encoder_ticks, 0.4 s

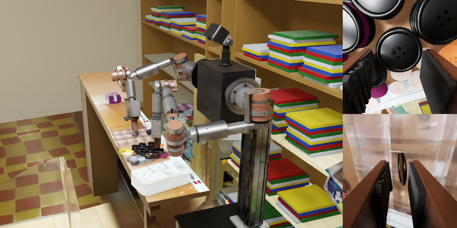R joints -23 67 40 -95 76 100 73, 409 -109 47, 1 35 -94, 1 -94 -35, 14. L joints 5 85 -17 -97 -87 105 -79, 353 101 42, 0 0 -100, -40 -92 0, 37. Camera 854 1680 797, -32 -88 -34, -94 34 0
1790,2805,2508,962,2913,3182,2878,14,2103,3019,1854,950,1063,3243,1150,37

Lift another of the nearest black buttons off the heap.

1796,2801,2512,960,2920,3190,2880,12,2096,3021,1849,952,1057,3248,1149,31
